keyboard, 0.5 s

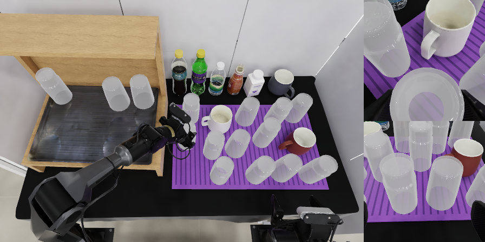R 307 673 101, 2 49 87, 100 1 -3, 101. L 13 734 352, 47 74 49, 72 0 -70, 60. Camera 865, -1 89 46, 100 1 0

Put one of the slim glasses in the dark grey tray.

L> a5 r35 x41
